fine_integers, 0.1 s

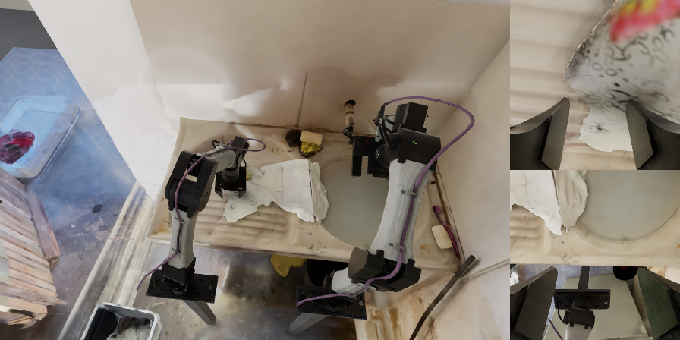R 275 -279 325, 49 -1 -87, 0 -100 1, 87. L 350 130 -11, 12 6 -99, 11 -99 -4, 60. Camera -185 7 998, 54 3 -84, 10 -100 2
27522,-27854,32531,30271,122,7903,8700,34981,13040,-1103,-30821,-1680,-1942,6029

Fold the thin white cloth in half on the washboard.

27520,-27853,32534,30270,124,7904,8700,35219,13118,-1399,-31093,-1584,-1970,6006
